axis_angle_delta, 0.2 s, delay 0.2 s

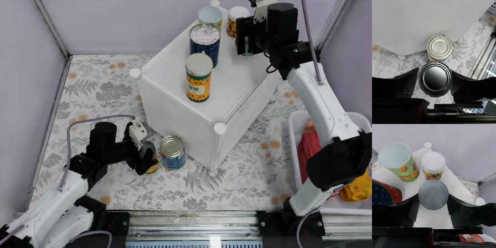R 471 -169 347, 88 25 -39, 29 -96 3, 68. L 205 142 121, 47 -72 -51, -83 -56 3, 77. Camera -178 4 945, 51 2 -86, 1 -100 -2

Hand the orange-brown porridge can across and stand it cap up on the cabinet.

right position: -1.0 0.7 0.1; rotation: 0.63 0.28 0.72 2.2; gripper: 2.6
left position: 0.6 -0.3 1.1; rotation: -0.51 -0.86 0.00 2.2; gripper: 3.6
